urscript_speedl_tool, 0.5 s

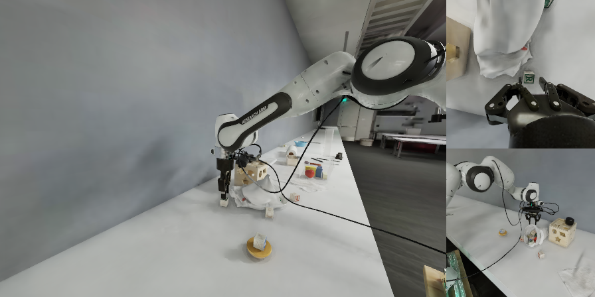R 15 336 662, 1 100 -1, -25 -1 -97, 50. Camera 391, 0 19 98, 100 -2 0

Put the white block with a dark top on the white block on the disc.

speedl(in_tool([0.000, 0.000, 0.034, 0.00, -0.01, 0.03]), a=5)
rq_move(110)
